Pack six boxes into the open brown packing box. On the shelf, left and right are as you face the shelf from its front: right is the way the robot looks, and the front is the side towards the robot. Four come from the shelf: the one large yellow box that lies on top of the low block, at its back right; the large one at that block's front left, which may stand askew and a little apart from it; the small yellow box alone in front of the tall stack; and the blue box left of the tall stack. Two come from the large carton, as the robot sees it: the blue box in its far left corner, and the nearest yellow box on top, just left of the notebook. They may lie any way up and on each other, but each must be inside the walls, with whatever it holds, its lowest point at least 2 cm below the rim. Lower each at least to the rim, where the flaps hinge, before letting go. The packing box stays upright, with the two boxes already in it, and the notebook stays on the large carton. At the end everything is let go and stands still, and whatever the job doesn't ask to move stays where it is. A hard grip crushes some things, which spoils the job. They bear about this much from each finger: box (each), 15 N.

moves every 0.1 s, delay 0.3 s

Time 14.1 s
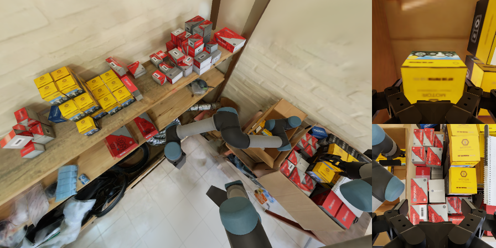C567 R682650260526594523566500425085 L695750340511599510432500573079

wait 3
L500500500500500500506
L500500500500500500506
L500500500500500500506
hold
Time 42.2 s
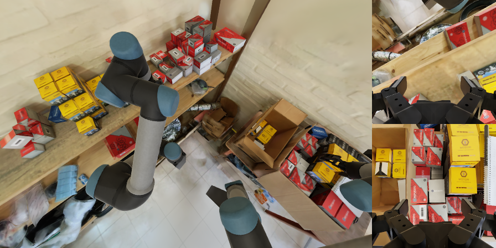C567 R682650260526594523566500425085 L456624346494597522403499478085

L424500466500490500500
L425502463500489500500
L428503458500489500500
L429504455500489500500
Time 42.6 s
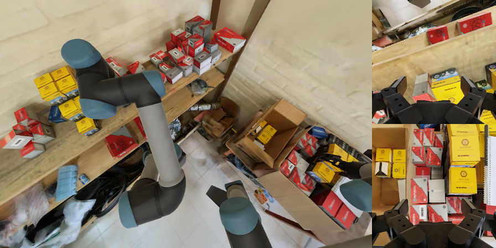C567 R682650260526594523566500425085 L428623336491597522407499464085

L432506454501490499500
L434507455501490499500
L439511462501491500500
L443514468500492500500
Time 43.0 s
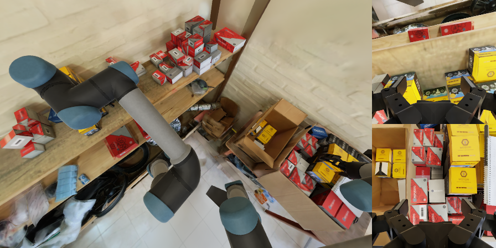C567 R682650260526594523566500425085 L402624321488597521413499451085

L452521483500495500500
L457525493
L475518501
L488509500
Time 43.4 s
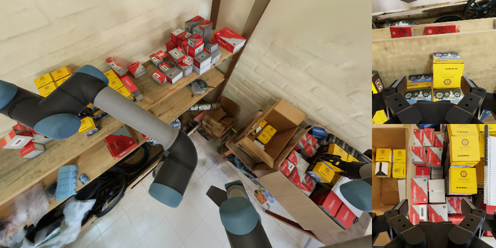C567 R682650260526594523566500425085 L381628307486597520418500442085

L499502500
L499502500
L499502500
L499502500
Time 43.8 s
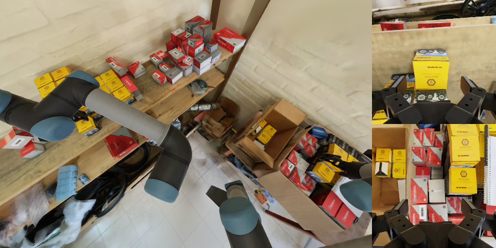C567 R682650260526594523566500425085 L373633307486597520419500441085

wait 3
L500508503
L502514507
L501520508
L500520506
L498521504
L498520505
L497519505
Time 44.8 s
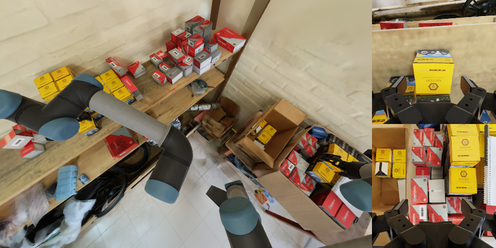C567 R682650260526594523566500425085 L373639309486597520419500441085

L498519505
L499512503
L501504502
L501498500
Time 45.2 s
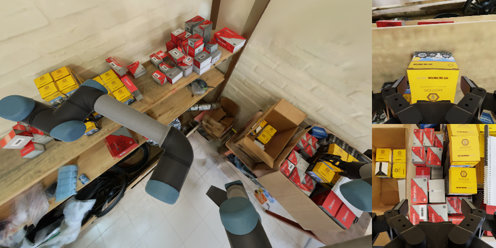C567 R682650260526594523566500425085 L371647310486597520419500441085

hold
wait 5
L500500500500500500479
L500500500500500500479
L500500500500500500480
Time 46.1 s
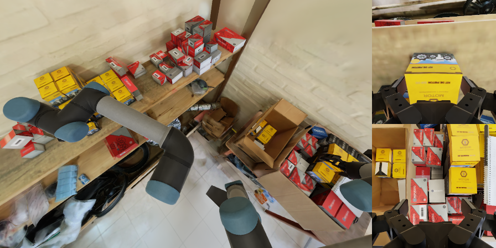C567 R682650260526594523566500425085 L371649311486597520419500441085

L500500500500500500494
hold
hold
hold
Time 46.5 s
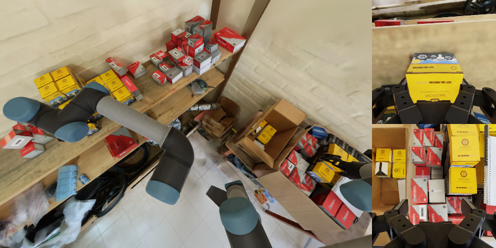C567 R682650260526594523566500425085 L371649311486597520419500441064

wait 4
L504487497
L509473493
L515462492
L518460493
L528465503500502500500
L536470512500504501500
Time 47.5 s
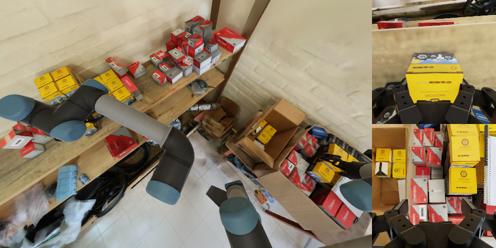C567 R682650260526594523566500425085 L374641309486597520419500441064

L547478526500507501500
L552481532500508501500
L559486539500510500500
L563488541500510500500
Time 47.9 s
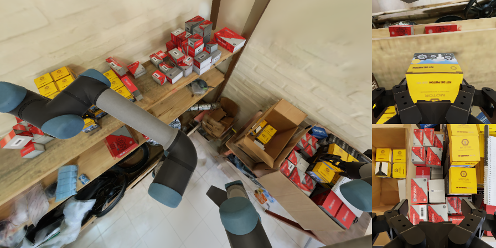C567 R682650260526594523566500425085 L386631312487597520417500445064

L565490541500510500500
L566491539500510500500
L557494531500508500500
L549496525501507500500
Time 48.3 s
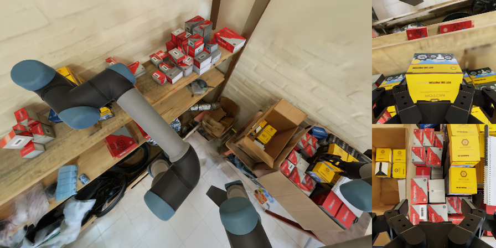C567 R682650260526594523566500425085 L408626327489597521410500455064

L527499513500504500500
L512500505
hold
hold
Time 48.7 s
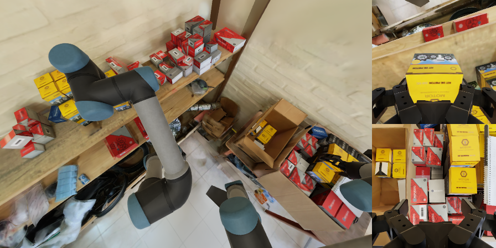C567 R682650260526594523566500425085 L426624337491597523407500464064

hold
L517499507501502500500
L534499514501504500500
L558499522500508500500
L569500524500510500500
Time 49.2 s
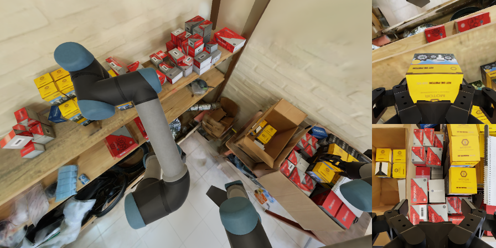C567 R682650260526594523566500425085 L427624337492597522407500464064

L579502524500512500500
L580503523500512500500
L581505520500512500500
L581505519500512500500
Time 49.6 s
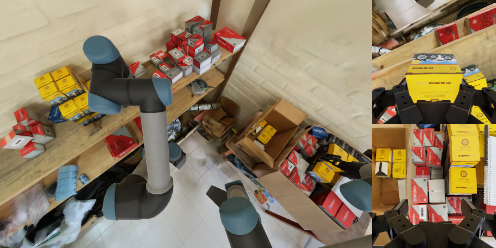C567 R682650260526594523566500425085 L447624344494597523404500474064

L582506515500512500500
L581507514500511500500
L582508511500511500500
L583509509500511500500
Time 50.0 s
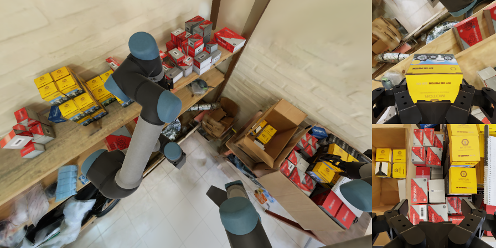C567 R682650260526594523566500425085 L480626352498597524400500490064

L584510505500511500500
L584511503500511500500
L584512499500511501500
L584512497500512501500
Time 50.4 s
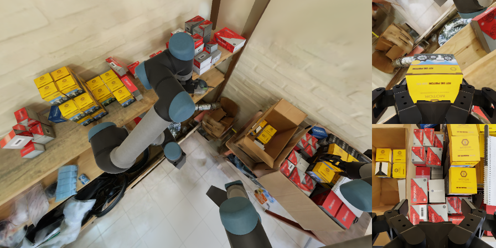C567 R682650260526594523566500425085 L505628355501597524400500503064

L584513492500512500500
L583513489500512500500
L583513484500511500500
L582513482500511500500
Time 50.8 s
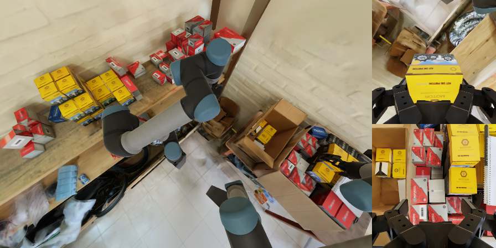C567 R682650260526594523566500425085 L539633355504597524402500519064

L581514479500511499500
L580514477500511500500
L580515474500511500500
L580515473500511500500
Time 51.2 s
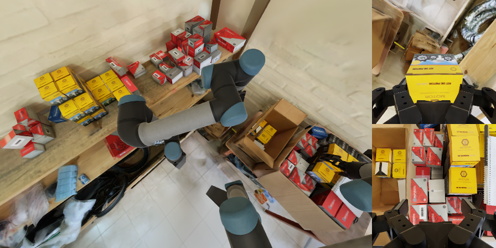C567 R682650260526594523566500425085 L565637349507597523405500531064

L579515473500512499500
L579514473500511500500
L579515473500511500500
L579516472500511500500
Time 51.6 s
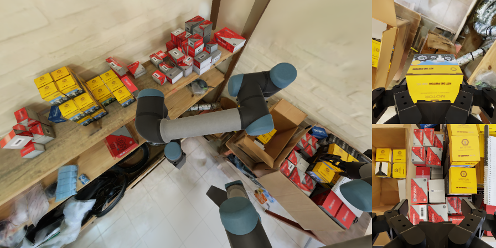C567 R682650260526594523566500425085 L596643339511597522411500545064

L579518473500512500500
L579519473500513500500
L578524475500513500500
L576528476499514500500
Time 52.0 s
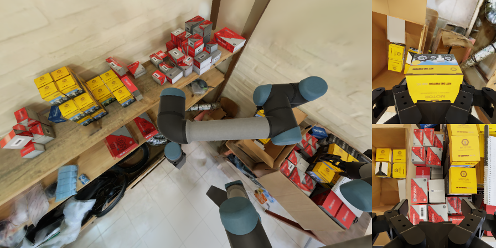C567 R682650260526594523566500425085 L624649330513597520418500557064

L572538480499512500500
L570544482500510500500
L560556489500506500500
L552562494
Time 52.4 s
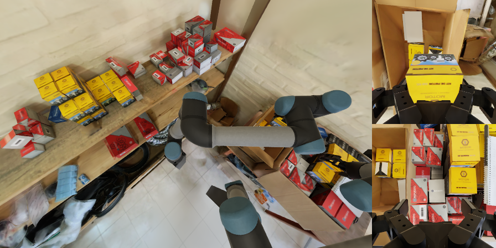C567 R682650260526594523566500425085 L648657322516597518427500568064

L537573503
L528578507
L517583511
L514583511
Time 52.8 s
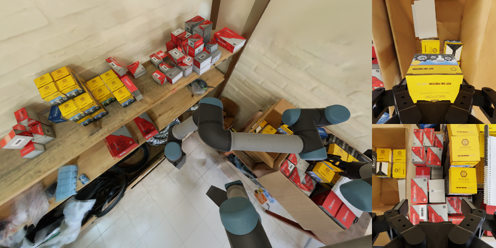C567 R682650260526594523566500425085 L669676319517597516432500573064

L509578510
L507573508
L503560504
L501552503
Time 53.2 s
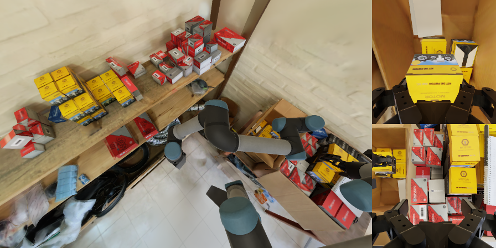C567 R682650260526594523566500425085 L676708322518597516432500574064

L500539501
L500533501
L500526501
L499526501
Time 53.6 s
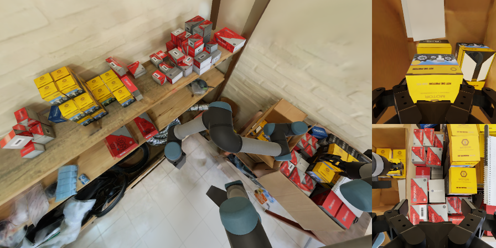C567 R682650260526594523566500425085 L677727323517597516432500574064

L499517501
L499510501
L500503501
L500503501
